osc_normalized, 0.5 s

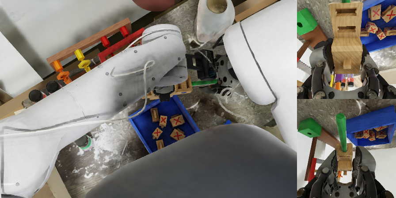R 342 -213 139, 14 47 -87, -97 26 -2, 32. L 374 -110 136, 2 -4 -100, -96 26 -2, 45. Camera 181 7 1022, 19 -8 -98, -38 -92 0

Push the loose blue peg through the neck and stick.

[-0.288, -0.224, -0.016, -0.072, 0.011, 0.503, 0.47, 0.022, 0.103, -0.010, 0.002, 0.011, 0.295, 1.00]
